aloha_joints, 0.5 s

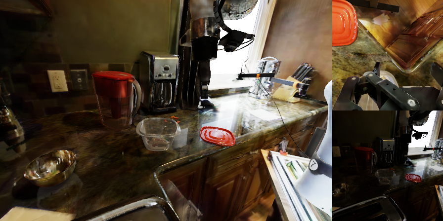R joints 4 -20 -3 -134 8 108 -9, -44 411 235, -15 -15 -98, -98 -11 17, 88. Camera -506 374 366, 87 31 -37, 35 -94 4
[0.072, -0.342, -0.051, -2.338, 0.139, 1.887, -0.165, 1.00]

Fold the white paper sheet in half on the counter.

[-0.019, -0.619, -0.217, -2.412, 0.004, 1.704, -0.472, 0.88]
